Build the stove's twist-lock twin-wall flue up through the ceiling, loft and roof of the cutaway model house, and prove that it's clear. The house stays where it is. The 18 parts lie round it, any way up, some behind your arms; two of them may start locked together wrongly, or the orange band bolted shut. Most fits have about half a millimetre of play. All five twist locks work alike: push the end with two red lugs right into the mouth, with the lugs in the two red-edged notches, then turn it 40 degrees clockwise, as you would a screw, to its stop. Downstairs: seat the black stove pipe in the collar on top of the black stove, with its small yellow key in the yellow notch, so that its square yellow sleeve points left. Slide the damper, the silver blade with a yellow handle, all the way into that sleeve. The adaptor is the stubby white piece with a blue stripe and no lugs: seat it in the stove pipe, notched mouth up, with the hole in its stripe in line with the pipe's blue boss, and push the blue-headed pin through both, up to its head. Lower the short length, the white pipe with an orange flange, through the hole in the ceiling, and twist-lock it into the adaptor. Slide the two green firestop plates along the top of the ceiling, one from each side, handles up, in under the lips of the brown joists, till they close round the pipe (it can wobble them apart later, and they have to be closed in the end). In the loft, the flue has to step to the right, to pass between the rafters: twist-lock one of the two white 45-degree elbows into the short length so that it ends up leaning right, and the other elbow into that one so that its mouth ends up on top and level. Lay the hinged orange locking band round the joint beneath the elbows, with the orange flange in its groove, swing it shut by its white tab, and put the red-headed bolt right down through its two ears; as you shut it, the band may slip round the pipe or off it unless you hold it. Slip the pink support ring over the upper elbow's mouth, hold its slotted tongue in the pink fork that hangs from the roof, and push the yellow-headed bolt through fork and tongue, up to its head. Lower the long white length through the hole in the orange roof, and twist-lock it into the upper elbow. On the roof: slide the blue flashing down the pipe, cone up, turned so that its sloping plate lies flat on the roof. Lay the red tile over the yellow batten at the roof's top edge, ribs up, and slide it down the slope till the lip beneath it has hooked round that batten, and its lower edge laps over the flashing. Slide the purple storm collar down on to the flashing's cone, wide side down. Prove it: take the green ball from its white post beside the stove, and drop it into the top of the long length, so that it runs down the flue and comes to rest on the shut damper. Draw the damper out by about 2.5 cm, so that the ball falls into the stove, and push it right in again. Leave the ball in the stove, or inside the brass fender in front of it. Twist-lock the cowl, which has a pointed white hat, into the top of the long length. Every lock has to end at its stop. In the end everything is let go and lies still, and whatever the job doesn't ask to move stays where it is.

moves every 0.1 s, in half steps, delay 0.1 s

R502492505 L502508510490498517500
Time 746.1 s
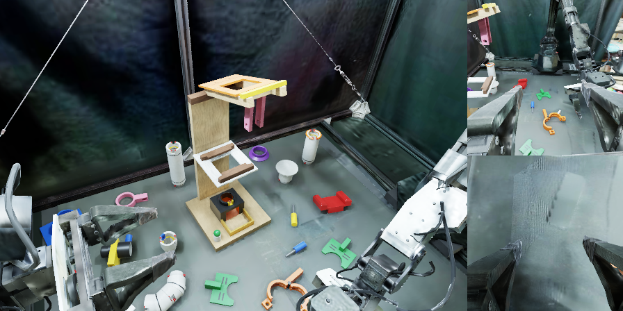C542 R540645289464585461444514582068 L480582308589495546545490412069

R505484509 L502516519480494535500
R504474511 L492514527475490544500
R502466510499502502500 L480508530475486546500
R499466511 L462506529472482547500
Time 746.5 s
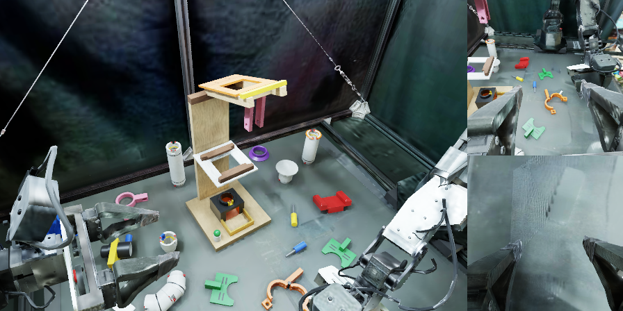C542 R541644291465586462443513581068 L479587310585523547551489415069

R499468511 L451500526474480547500
R496466514497506501500 L433496522475476546500
R493464515497508501500 L423494515473474545500
R492460514497508501500 L408486508473472545500
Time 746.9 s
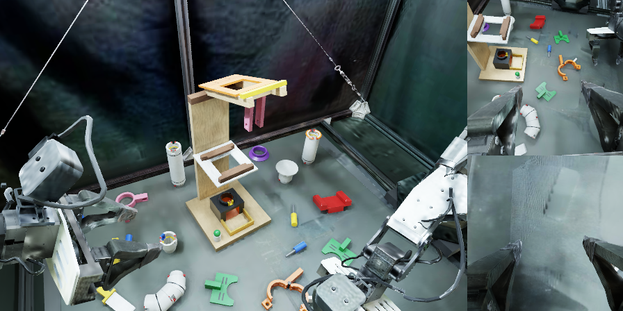C542 R542640293465586463445513582068 L470589313568554550563491423069

R492460516499506502500 L400482502471468544500
R490456517499506502500 L401476496474468538500
R490454517499508502500 L404476489475470535500
R487452518497508503500 L420476487481476527500
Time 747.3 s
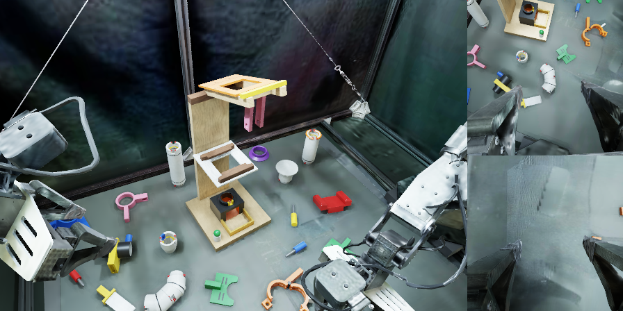C542 R542636297465587466447512584068 L453587312543576548577497436069

R486450516496508505500 L433478489484478521500
R484452515496508505500 L461482493492486512500
R485452513498508504500 L480488500497492505500
R488454512498508504500 L495490502
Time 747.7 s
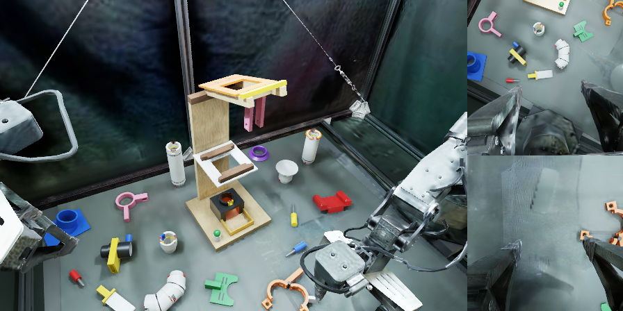C542 R541632300464587467450512586068 L445585310531583546582500443069

R485454513497508505500 L498492504
R485454513497508505500 L500490504
R486454516496508505500 L500490504
R486450516496508505500 L500494504
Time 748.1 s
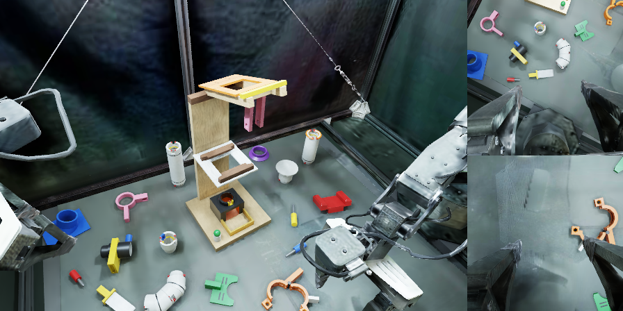C542 R541627304463588470453510588068 L445584310532583546583500443069

R485448517497510505500 L499496502
R486444525498512504500
R488438530499512506500
R488430541499516506500
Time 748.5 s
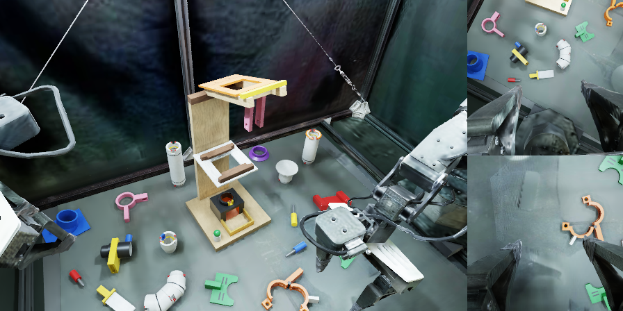C542 R541622309461588473458509590068 L445584310531583546583500444069

R489422548499518506500
R493412563501522507500
R496402575503528508500
R504398588505532509500
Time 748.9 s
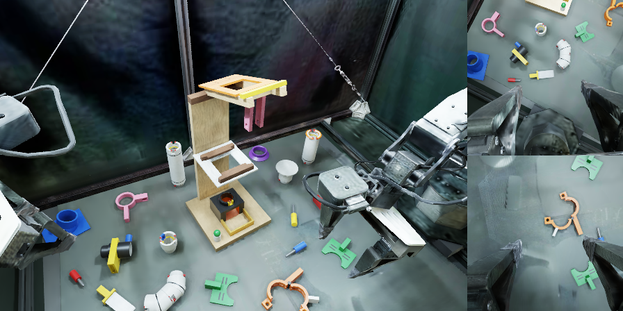C542 R541610320456588480469506595068 L445584310531583546583500444069

R509398595505534509500
R517400598505536509500
R521402598504538511500
R528408601504538511500
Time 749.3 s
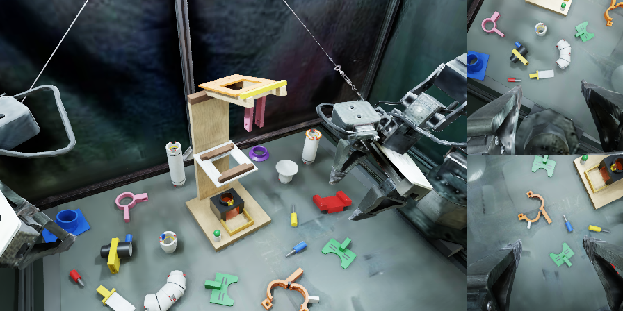C542 R545595336451587494489501599068 L445584310531583546583500444069

R535410602504538511500
R542416601502540510500
R545418598502542510500
R546428587502540510500
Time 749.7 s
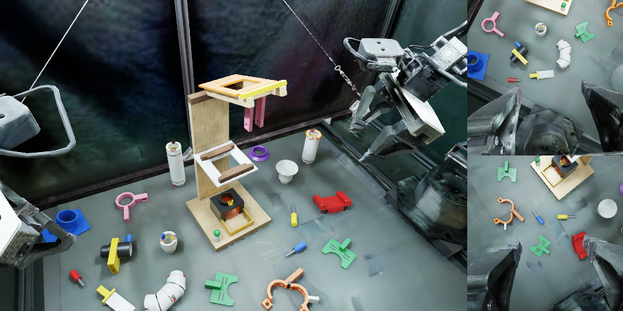C542 R553582354447584508512499599068 L445584310531583546583500444069

R542438576502536510500
R536452561501530507500
R529460551499524506500
R514474531500516504500
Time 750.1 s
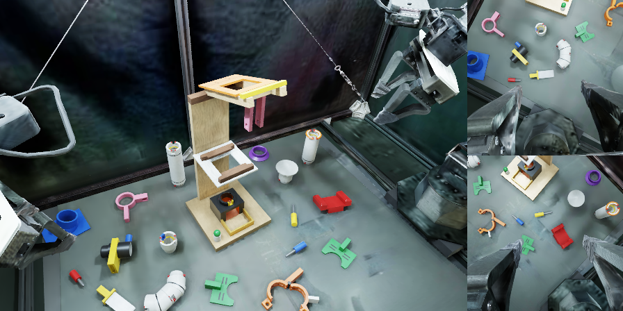C542 R561574365446582518529499596068 L445584310531583546583500444069

R502484514500510504500
R494490504
R493490501
R492492498
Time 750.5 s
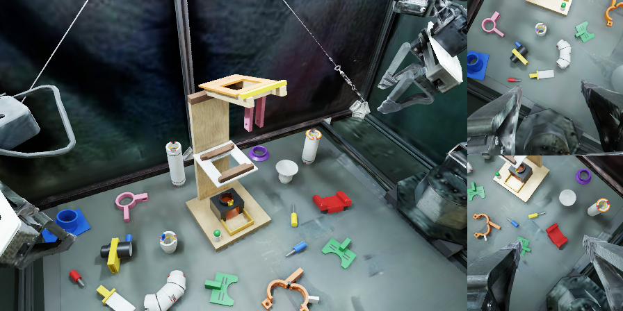C542 R562573368446582520533499594068 L445584310531583546583500444069

R492492498
R495496497
R496496498
R496498498
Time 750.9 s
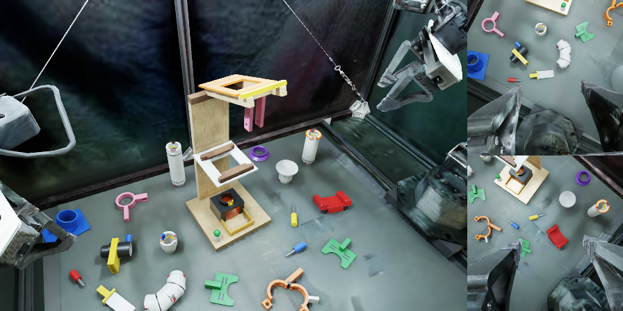C542 R562572368445581520534499594068 L445584310531583546583500444069

hold
hold
hold
hold
L505534531499480502470
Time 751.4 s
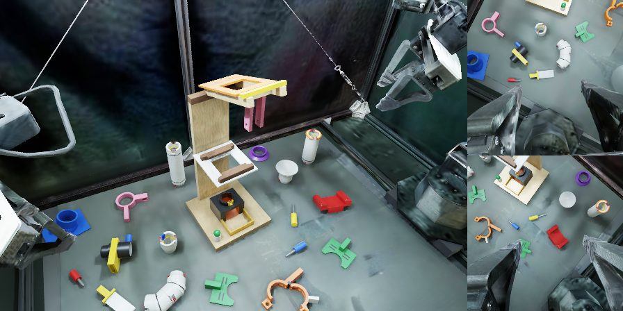C542 R561572368445581520534499594068 L445584310531583546583500444069

L510566560498462504470
L508598574497454507481
L503606574498452508500
L495612568501454507500
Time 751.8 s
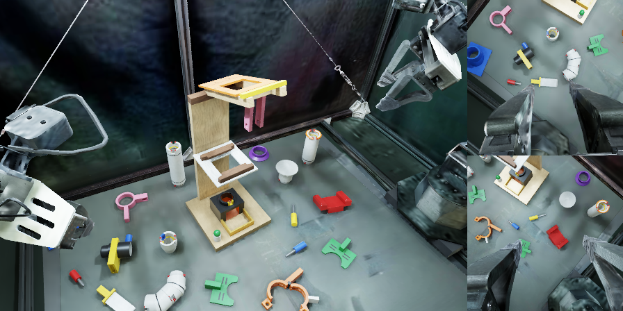C542 R561572368445581520534499594068 L447597322518584552595500467040

L492616560501458507500
L484620550502462505500
L479622541502466505500
L475622526500472504500
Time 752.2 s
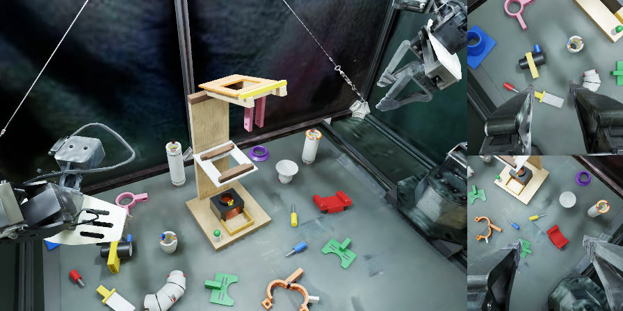C542 R561572368445581520534499594068 L447617331503584554600501493040

L474624514497474503500
L471610502496478500500
L470598493494484499500
L474580486493488501500
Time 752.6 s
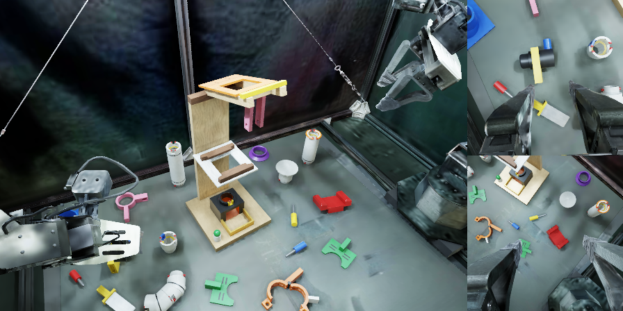C542 R561572368445581520534499594068 L444636333496585552600500508040

L473566483493490501500
L480538486497494503500
L484518492
L486508496
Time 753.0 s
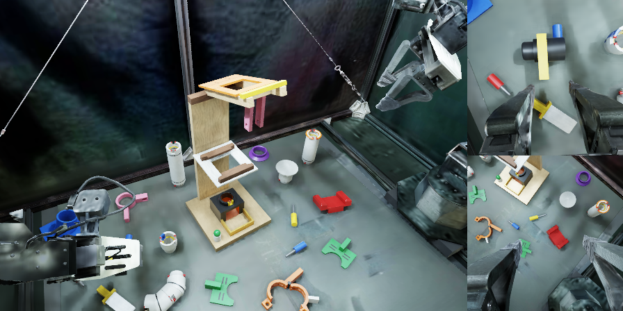C542 R561572368445581520534499594068 L442644332494586550599499512040

L489506495
L487504494
L487504494
L491500496
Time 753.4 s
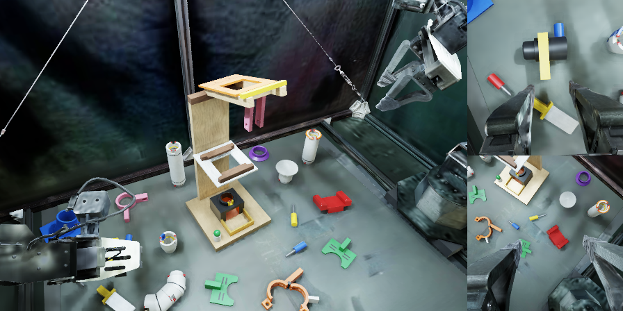C542 R561572368445581520534499594068 L441645331494587550599500512040

L493500497
hold
hold
hold
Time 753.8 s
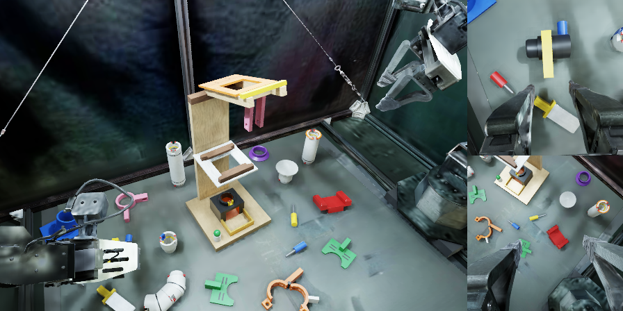C542 R561572368445581520534499594068 L441645331493587550599501512040

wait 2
L497516512
L495528520
L495532520
L495530515
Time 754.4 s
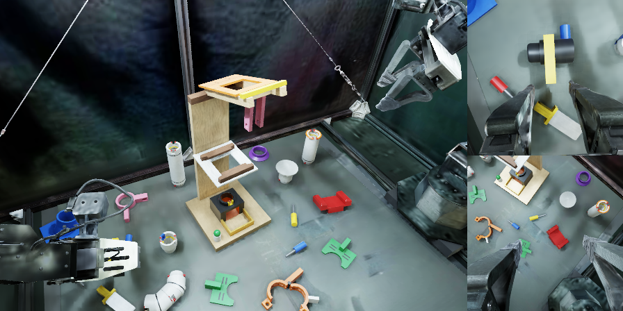C542 R561572368445581520534499594068 L440648333493586550599501513040

L498526514502500501500
L498524510
L499520506
L499516506
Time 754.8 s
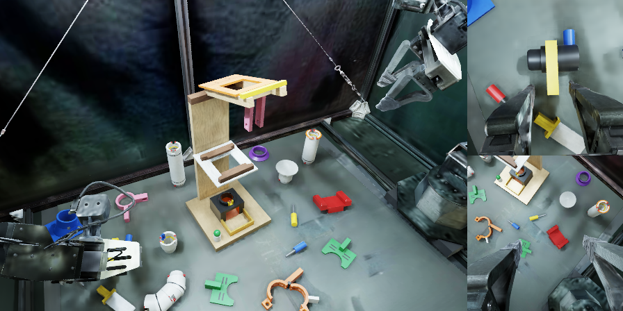C542 R561572368445581520534499594068 L439651336493586551599501513040

L498516508
L498518508
L499516506
L501510503
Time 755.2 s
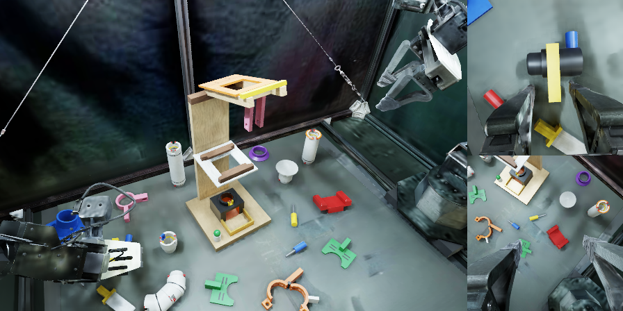C542 R561572368445581520534499594068 L439654337492586551599501513040

L502506501
hold
hold
hold
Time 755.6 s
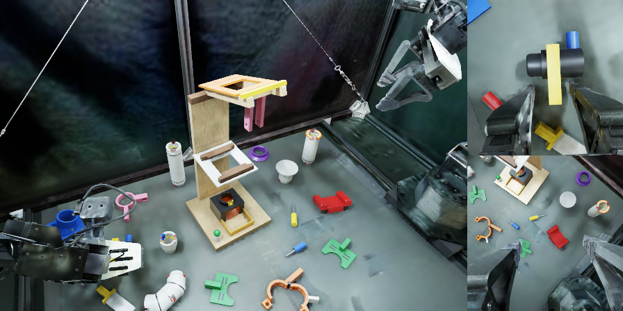C542 R561572368445581520534499594068 L439654337492586551599501513040

hold
hold
hold
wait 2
L502498501500500500461
